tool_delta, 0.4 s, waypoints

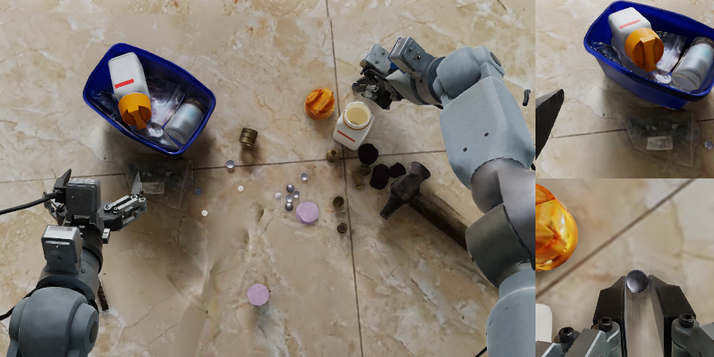R 168 1319 487, -45 85 27, 52 0 86, 16. L -246 1103 271, 4 59 80, 100 0 -5, 101. Camera 1329, 0 97 23, 100 0 0

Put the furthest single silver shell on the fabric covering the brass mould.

R501500500500501501492
